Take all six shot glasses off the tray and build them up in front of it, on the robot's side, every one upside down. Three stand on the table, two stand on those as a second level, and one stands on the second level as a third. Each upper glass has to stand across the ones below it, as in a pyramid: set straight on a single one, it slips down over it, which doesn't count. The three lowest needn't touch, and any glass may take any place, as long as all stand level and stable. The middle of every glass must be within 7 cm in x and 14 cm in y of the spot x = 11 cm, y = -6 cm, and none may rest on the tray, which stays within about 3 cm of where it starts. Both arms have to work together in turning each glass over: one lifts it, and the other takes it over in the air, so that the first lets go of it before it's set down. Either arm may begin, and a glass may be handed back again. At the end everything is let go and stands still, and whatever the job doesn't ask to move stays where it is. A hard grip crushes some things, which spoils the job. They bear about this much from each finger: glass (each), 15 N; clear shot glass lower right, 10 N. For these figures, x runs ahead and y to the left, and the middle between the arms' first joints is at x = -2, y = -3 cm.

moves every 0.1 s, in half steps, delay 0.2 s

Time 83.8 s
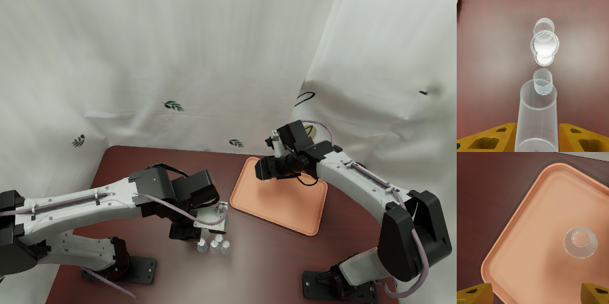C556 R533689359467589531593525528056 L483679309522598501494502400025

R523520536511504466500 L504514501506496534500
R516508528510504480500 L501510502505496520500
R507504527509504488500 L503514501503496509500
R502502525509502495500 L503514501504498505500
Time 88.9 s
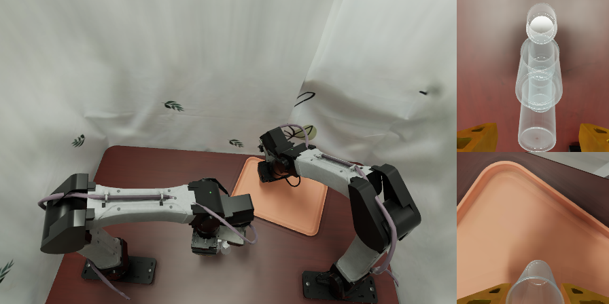C556 R537702366490593536596499528030 L488689307497600504494504400052

R476402485502498548500 L500450511499498449500
R465422474498496556500 L487468507496500453500
R456438465495496559500 L486478507495502455500
R454454455491496560500 L488478508494502453500
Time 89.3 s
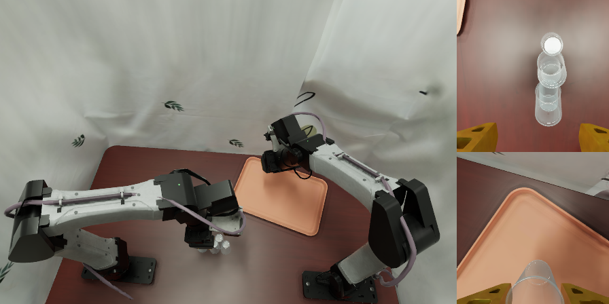C556 R536688366477589539595512528030 L489680310521597507498508400052

R456464448487494560500 L493480515496504453500
R458466447486494562500 L497480520496506453500
R455456450488494563500 L502478525495506451500
R455450450488494563500 L507476527497508448500
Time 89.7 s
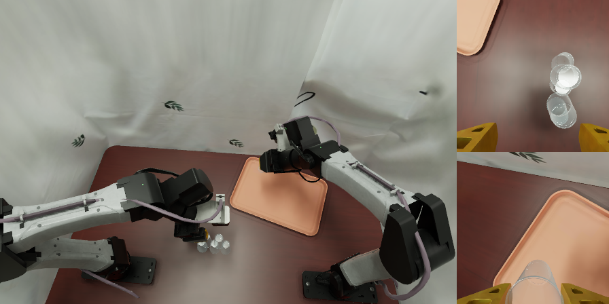C556 R531684362454581537588538527030 L487678314546589509504508400052

R453444451488494563500 L510472524499510448500
R455444450486494564500 L512470521498512446500
R459446449486494562500 L514468521498512446500
R460448446483494561500 L511468519498512446500
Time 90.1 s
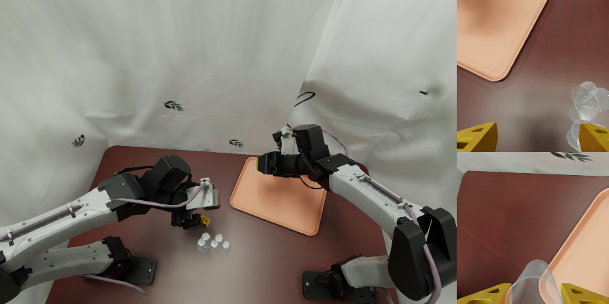C556 R525679358432564536573563527030 L488675322568573512510507401052

R462450446481492560500 L510466518498512446500
R464452445481492560500 L510466516496512446500
R464456445478490559500 L509466514493512445500
R466458444476490557500 L507470514490510446500
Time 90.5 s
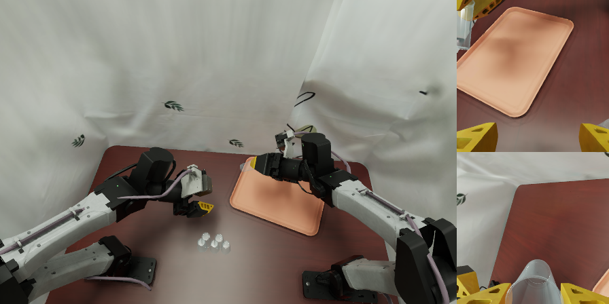C556 R520671355416539537550582528030 L491672330586549515512508401052

R462462441473488556500 L505480515487510450500
R463470443472488552500 L505486515483510451500
R470488456468488541500 L507490513479508463500
R476500468468490530500 L506498511472508476500
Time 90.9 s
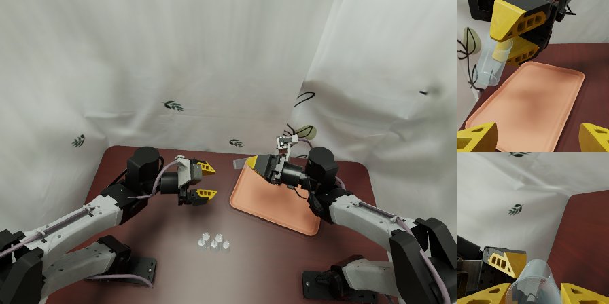C556 R515662350407509535521593531030 L493665337597517516514512402052

R481500477474494522500 L506494511477506483500
R487500481481496513500 L501496508483504489500
R492500488486498507500 L502498506486502496500
R495498491491498505500 L502494506491502499500
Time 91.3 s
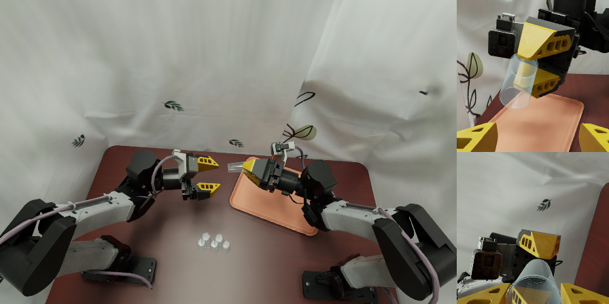C556 R511661346405496531503598522030 L495663340599501512512503401052

R492498490495498504500 L505488509
R494498489497496503500 L508482512501502497500
R494498489 L510474511
R495498491 L509470514505500496500
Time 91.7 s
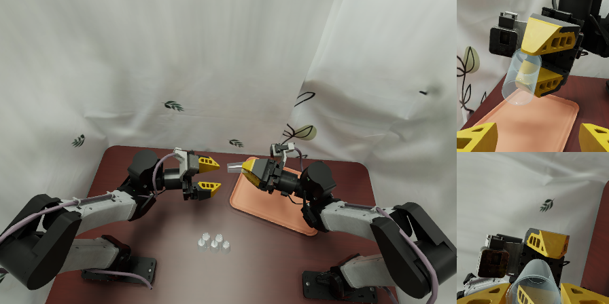C556 R511660346405495531501598519030 L495664341599502512512497401052

R495500493 L508468512507500495500
R499498496 L508474510505500496500
L508476510505500496500
L505478509505500496500
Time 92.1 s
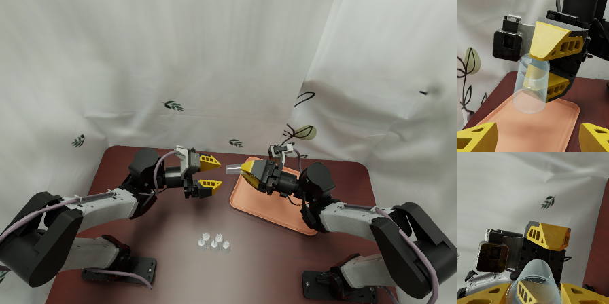C556 R510660345405494530500598518030 L496663342599502512512497401052

L505476509507500495500
L505474509507500495500
L505474509507500495500
L502480506506500498500
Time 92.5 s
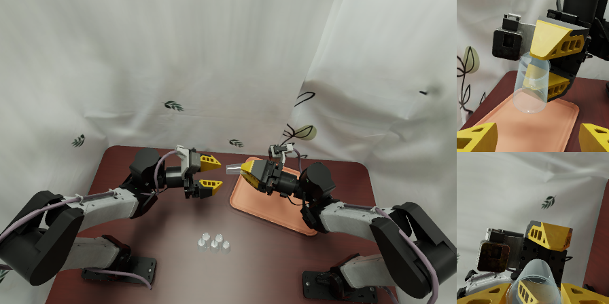C556 R510660345405494530500598518030 L497663342599502512512497401052

L501488504
L500494500
L500494500
hold
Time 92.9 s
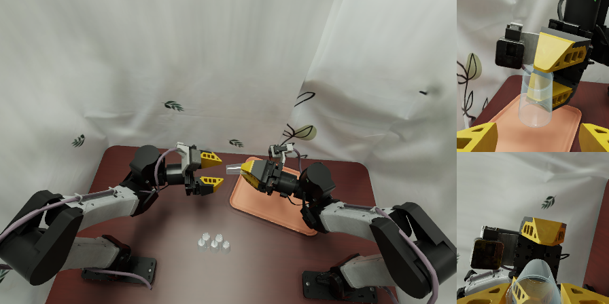C556 R510660345405494530500598518030 L497661343599501512512498401052

L499496498
L497496499
hold
hold
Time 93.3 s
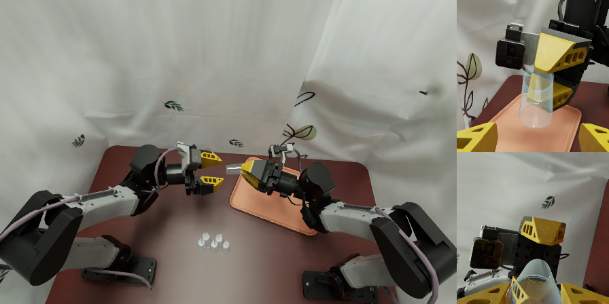C556 R510660345405494530500598518030 L497661343599501512512498401052

hold
hold
L508500504
L517502505
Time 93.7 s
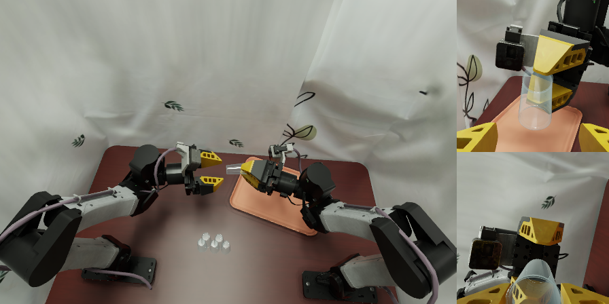C556 R510660345405494530500598518030 L497660343599500512512499401052

L530502506
L537508510
L531508510
L523508511
L514506510500496500485
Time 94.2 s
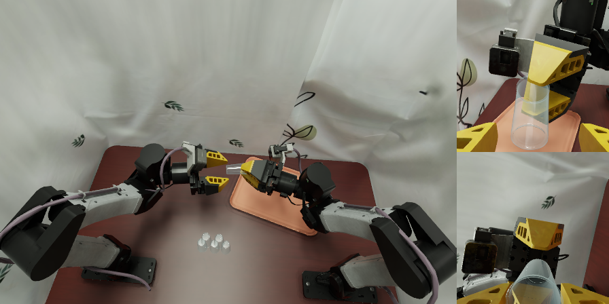C556 R510660345405494530500598518030 L501660343600500510510499400052

L508506510500496500485
L505508509498496501493
L505508507
L506508504
